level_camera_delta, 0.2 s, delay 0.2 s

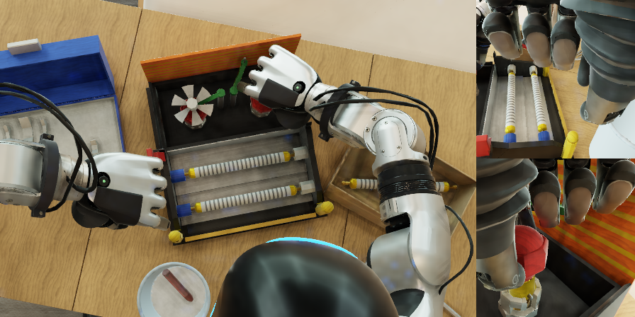R 65 790 210, -10 99 8, 81 12 -57, 34, tips -12 -83 137, -13 -130 139, 0 -89 87, 13 -92 84, 29 -94 79. L -93 680 32, 1 96 -27, 100 0 2, 24, tips -7 86 142, -9 122 145, 3 86 87, 16 91 87, 32 92 84. Camera 879, 3 99 16, 100 -3 0

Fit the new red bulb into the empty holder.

R503514496498501499485t500501500i500500500m500500500 L500500500500500500499t500501500i500500500
